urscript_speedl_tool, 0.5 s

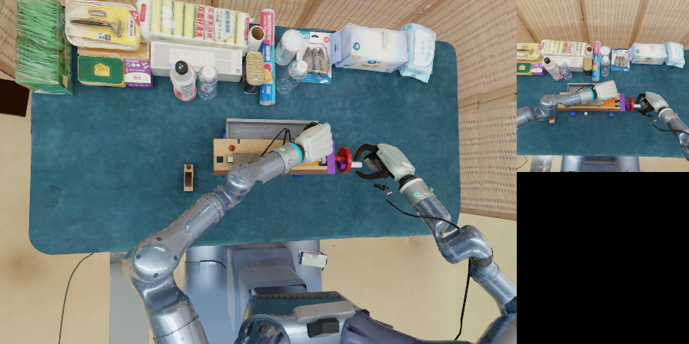R 440 782 53, -76 64 -11, -1 16 99, 29, tips -18 97 116, -36 119 140, -40 78 98, -55 78 85, -68 79 71. L 290 791 108, 5 99 10, 97 -7 23, 0, tips -8 101 105, 11 105 140, 17 79 86, 33 80 75, 51 81 71. Camera 948, 20 98 4, 98 -20 0

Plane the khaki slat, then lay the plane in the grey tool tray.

speedl(in_tool([-0.054, -0.042, -0.180, -0.04, -0.16, -0.11]), a=5) # right
rq_move(169) # right
set_thumb([0.000, 0.000, 0.000]) # right
set_index([0.000, 0.000, 0.000]) # right
set_middle([0.000, 0.000, 0.000]) # right
set_ring([0.000, 0.000, 0.000]) # right
set_little([0.000, 0.000, 0.000]) # right
speedl(in_tool([0.020, -0.133, -0.085, -0.03, -0.22, -0.32]), a=5) # left
rq_move(255) # left
set_thumb([0.000, 0.000, 0.000]) # left
set_index([0.000, 0.000, 0.000]) # left
set_middle([0.000, 0.000, 0.000]) # left
set_ring([0.000, 0.000, 0.000]) # left
set_little([0.000, 0.000, 0.000]) # left
